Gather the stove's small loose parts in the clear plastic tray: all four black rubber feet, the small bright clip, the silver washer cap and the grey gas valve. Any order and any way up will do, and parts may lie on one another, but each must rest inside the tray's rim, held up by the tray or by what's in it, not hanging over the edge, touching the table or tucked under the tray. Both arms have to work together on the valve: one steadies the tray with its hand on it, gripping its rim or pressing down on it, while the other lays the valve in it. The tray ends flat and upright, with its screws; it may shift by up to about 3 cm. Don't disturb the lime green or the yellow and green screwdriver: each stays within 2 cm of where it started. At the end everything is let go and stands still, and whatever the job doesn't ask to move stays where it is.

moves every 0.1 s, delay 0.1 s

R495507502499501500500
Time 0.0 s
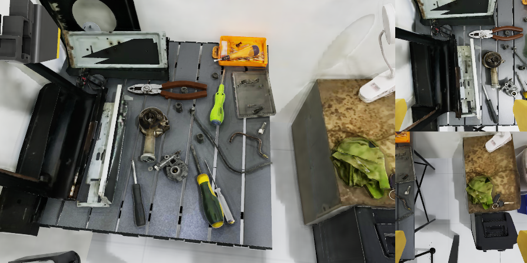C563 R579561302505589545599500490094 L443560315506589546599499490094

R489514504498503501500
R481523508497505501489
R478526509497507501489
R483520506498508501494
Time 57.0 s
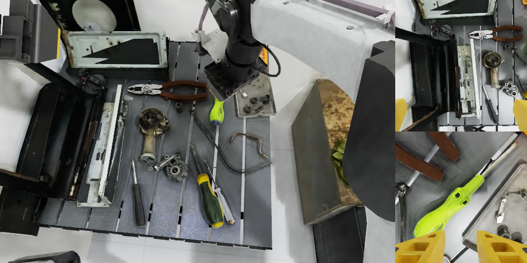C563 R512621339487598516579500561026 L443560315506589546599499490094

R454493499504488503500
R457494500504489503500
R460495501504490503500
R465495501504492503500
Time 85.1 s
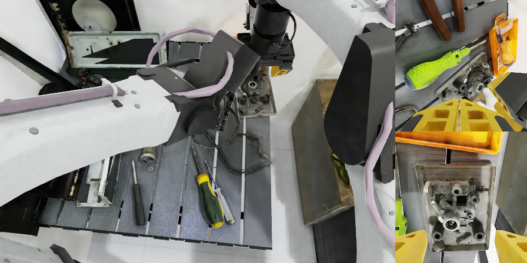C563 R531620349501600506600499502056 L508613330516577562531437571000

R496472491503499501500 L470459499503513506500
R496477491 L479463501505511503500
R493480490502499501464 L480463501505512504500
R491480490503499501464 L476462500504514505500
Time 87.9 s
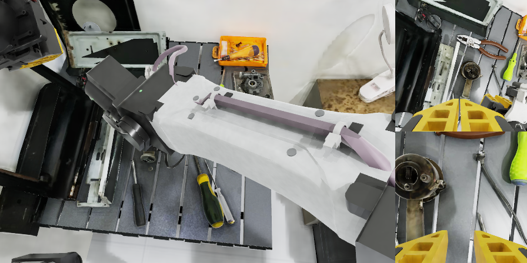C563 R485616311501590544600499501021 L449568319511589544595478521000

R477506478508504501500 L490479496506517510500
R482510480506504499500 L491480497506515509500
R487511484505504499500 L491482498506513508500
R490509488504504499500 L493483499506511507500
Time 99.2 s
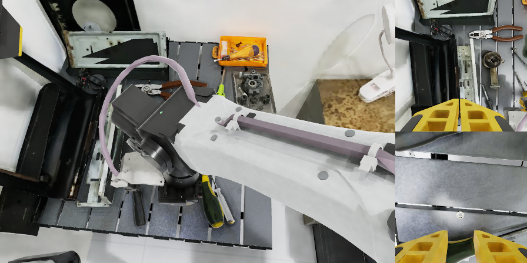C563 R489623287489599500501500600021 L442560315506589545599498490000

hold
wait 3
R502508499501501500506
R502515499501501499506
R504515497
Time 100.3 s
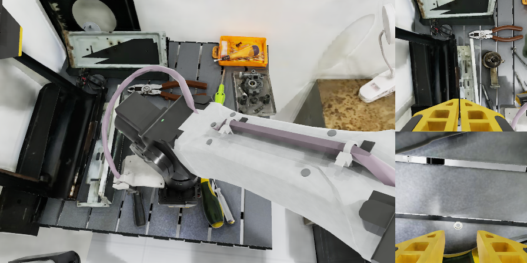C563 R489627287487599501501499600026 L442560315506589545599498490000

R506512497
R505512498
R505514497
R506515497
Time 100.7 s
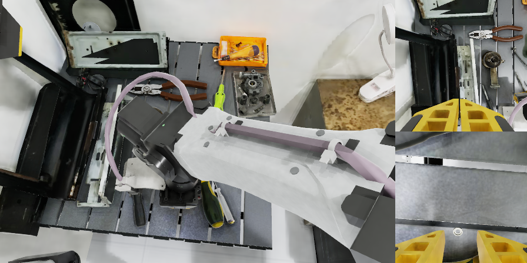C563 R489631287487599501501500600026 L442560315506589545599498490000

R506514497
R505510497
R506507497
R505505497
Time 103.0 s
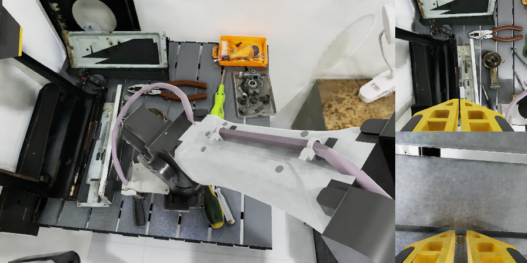C563 R490635287490599500501500600009 L442560315506589545599498490000

R501504498498500499492
R501504498
R501504498
R501504498
R501504498
R501504498
R501504498
R501504498
R501504498
R499497500501500501492
R497490502503500503492
R496483504505500505492
R494475506506500507492
R495457509504500504492
R496443512501500502492
R499446521502507503492
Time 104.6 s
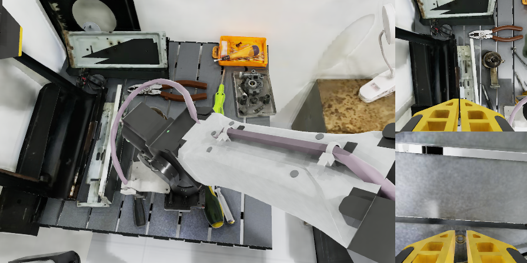C563 R491631286491600500502501600009 L442560315506589545599498490000

R502454531505514507492
R516470531504520505492
R524480530503523504492
R526482532503525504492
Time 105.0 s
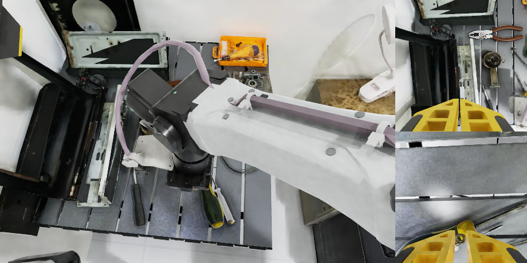C563 R495623293491600501516501599009 L442560315506589545599498490000

R529483531503526503492
R529484533504526503492
R528485534504526503492
R528485535504525503492
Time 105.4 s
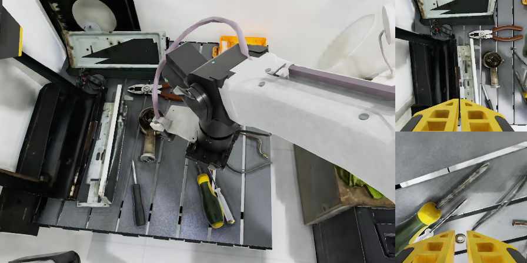C563 R505622303491600503542501591009 L442560315506589545599498490000

R527485536505525503492
R526484537505526503492
R525485539506526503492
R526487540505526503492
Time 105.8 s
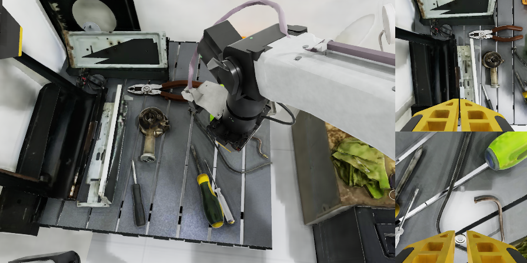C563 R515621312491599506565501576009 L442560315506589545599498490000

R528490539504526502492
R528490539504526502492
R528489538504526501492
R528489537504526501492
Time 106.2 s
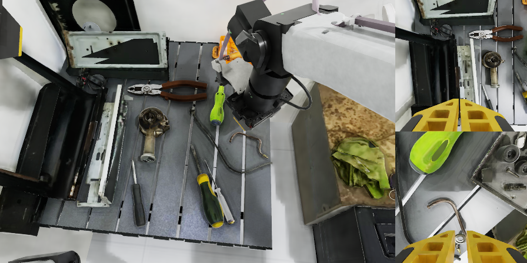C563 R525621322493599510583501556009 L442560315506589545599498490000

R529490536504526501492
R526499530503523501492
R521504525503519501492
R513503519503513500492
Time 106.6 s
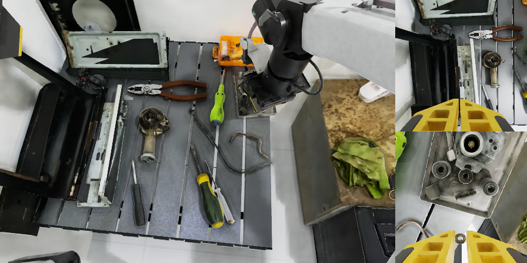C563 R534623331495599512594500534009 L442560315506589545599498490000

R507504514503508500492
R503504511503504500492
R503506508503502500492
R505508504
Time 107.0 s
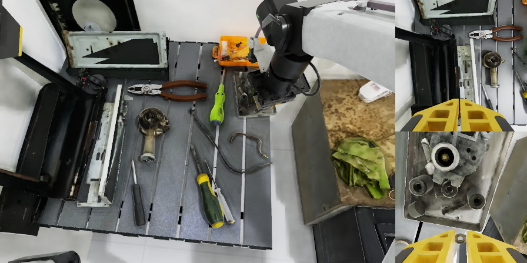C563 R535626334496599514596500526009 L442560315506589545599498490000

R506508500
R506508500
R505508500499501499492
R505508501
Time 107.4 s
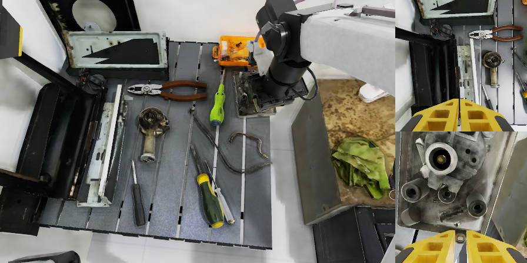C563 R535629334496599515597500526009 L442560315506589545599498490000

R505508501
R505504501
R505501501
R505499502
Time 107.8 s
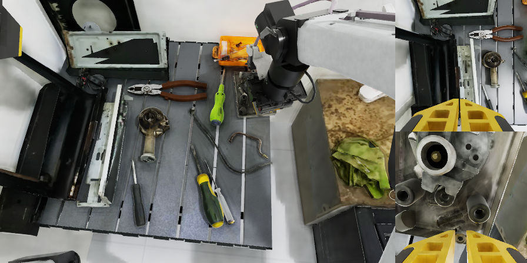C563 R535632334496599514597500526009 L442560315506589545599498490000

R505499502
R504499502
R504499502
R502499501
hold
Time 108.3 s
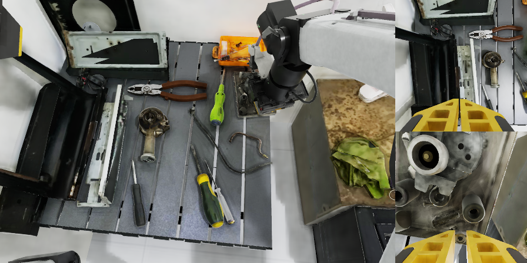C563 R536632334496599514597500525009 L442560315506589545599498490000

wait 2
R499501502
R499502503
R499502503
R499502502
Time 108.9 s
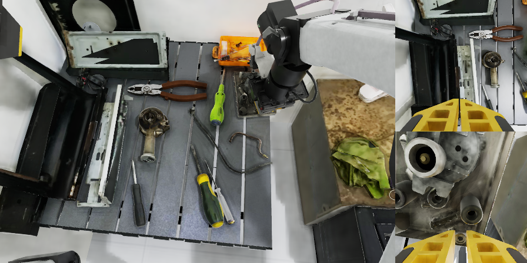C563 R536632334497599514597500525009 L442560315506589545599498490000

R499500503
R499499503
R499499503
R499499503
R499499503
R499498503
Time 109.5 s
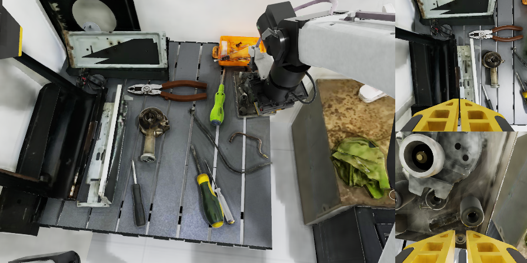C563 R536633334497599513597500525009 L442560315506589545599498490000

R499497503
R499497503
R499497503
R499498503
R499498501
R499499501
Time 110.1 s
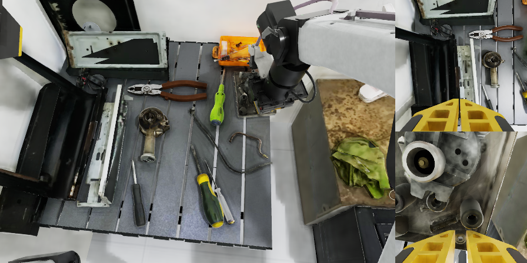C563 R536632335497599514597500525009 L442560315506589545599498490000

hold
hold
hold
hold
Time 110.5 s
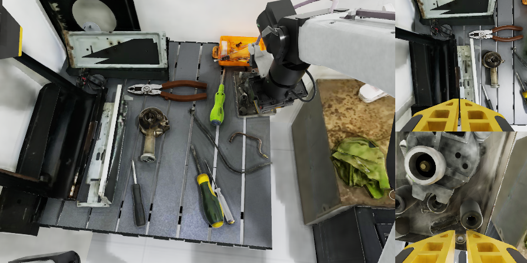C563 R536632335496599515597500525009 L442560315506589545599498490000

R500501499500500500514
R500501499500500500508
R500501499500500500505
hold
hold
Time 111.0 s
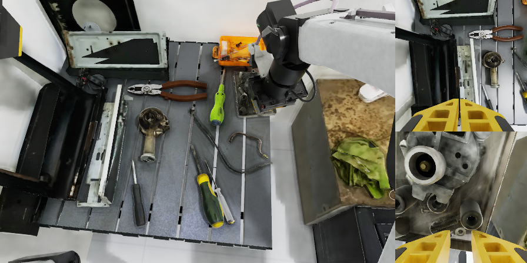C563 R536632335496599515597500525017 L442560315506589545599498490000

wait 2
R500495501501500500500
R499489504502500500500
R499480504
R499470504
R499457504503500501500
R499446504504500501500
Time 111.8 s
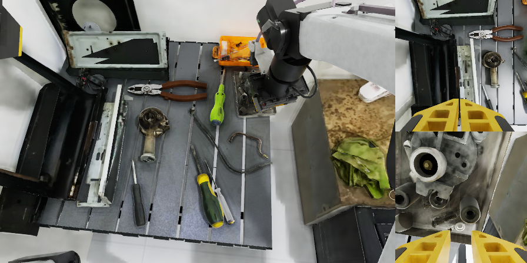C563 R536629335497599512597500525017 L442560315506589545599498490000

R498444504504500501500
R498447504504500502500
R498463503504500501500
R498476502504500501500
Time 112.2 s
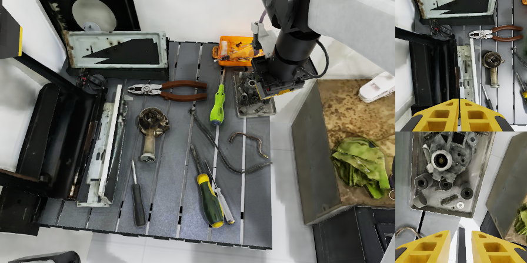C563 R537618335498599511597500525017 L442560315506589545599498490000

R499482501504500501500
R499483500504500501500
R499483500504500501500
R499483500503500501500
R500485500503500501500
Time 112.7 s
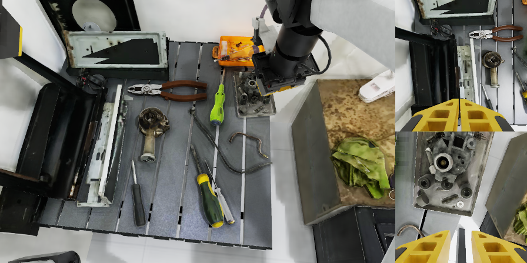C563 R536615335497599512597500525017 L442560315506589545599498490000

R499490501
R499495501
hold
hold
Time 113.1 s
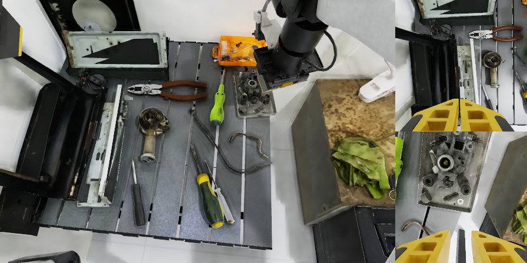C563 R537612335497599514597499525017 L442560315506589545599498490000

hold
hold
hold
hold
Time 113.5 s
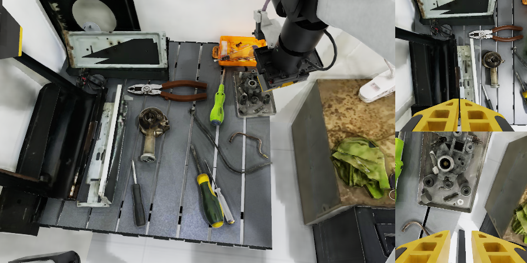C563 R536612335497599514597499525017 L442560315506589545599498490000

hold
hold
hold
hold
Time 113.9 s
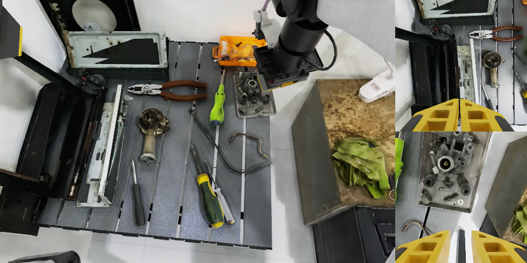C563 R536612335497599514597499525017 L442560315506589545599498490000

hold
hold
hold
hold
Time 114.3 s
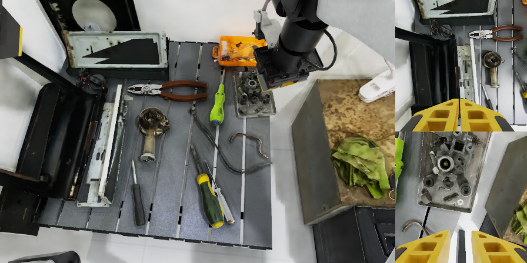C563 R536612335497599514597499525017 L442560315506589545599498490000

done
